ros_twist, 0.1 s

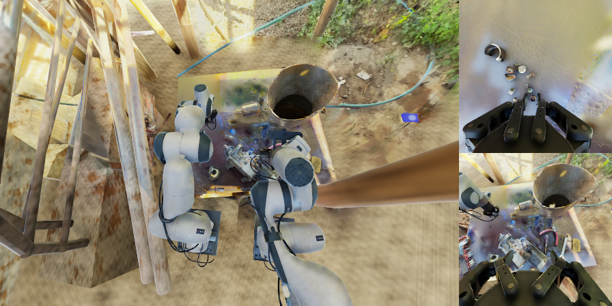R 347 -150 397, 49 0 -87, 2 -100 1, 89. L 690 243 13, -1 0 -100, 55 -84 0, 28. Camera 65 -9 1125, 33 7 -94, 10 -99 -4

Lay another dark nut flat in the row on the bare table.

right_twist: {linear: {x: 0.000, y: 0.000, z: 0.000}, angular: {x: 0.00, y: 0.00, z: 0.00}}
right_gripper: {position: 0.089}
left_twist: {linear: {x: -0.003, y: 0.010, z: -0.012}, angular: {x: 0.01, y: -0.07, z: 0.00}}
left_gripper: {position: 0.000}
